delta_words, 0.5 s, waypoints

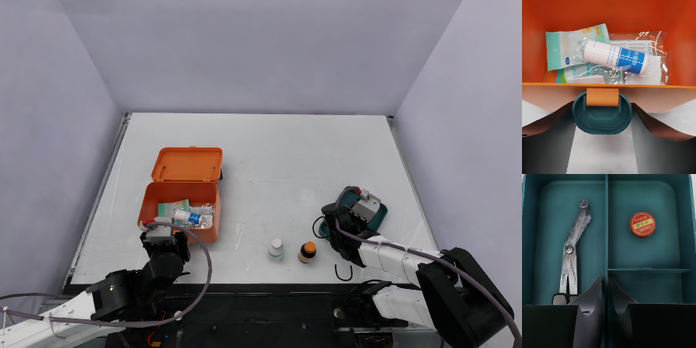R 310 814 364, 52 50 69, 80 0 -60, 2. L -227 733 278, -1 33 94, 100 -2 2, 49. Camera 839, 1 83 56, 100 -2 0

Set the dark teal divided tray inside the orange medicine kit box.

R left 17 up 121 near 3 tipnear 1 ccw 24 close 2 L left 2 down 1 near 1 tipleft 1 close 44
